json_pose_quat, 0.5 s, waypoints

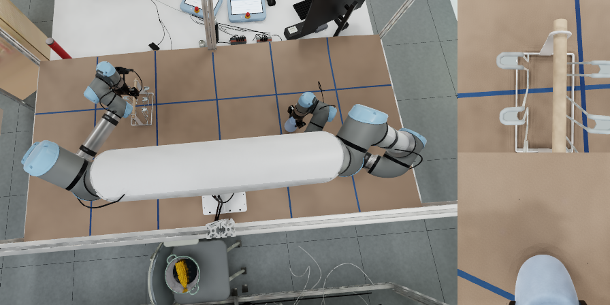R 361 -458 112, -1 0 -100, -91 -42 1, 64. L 562 499 210, -1 0 -100, -8 -100 0, 88. Camera -160 -26 1645, 23 -2 -97, -9 -100 -1
{"right": {"position": [0.361, -0.458, 0.112], "rotation": [0.004, 0.841, -0.541, -0.004], "gripper": 0.064}, "left": {"position": [0.562, 0.499, 0.210], "rotation": [0.000, -0.999, 0.039, 0.005], "gripper": 0.088}}

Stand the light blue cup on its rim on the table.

{"right": {"position": [0.361, -0.458, 0.094], "gripper": 0.024}, "left": {"position": [0.581, 0.480, 0.195], "rotation": [0.000, -0.999, 0.039, 0.001], "gripper": 0.044}}
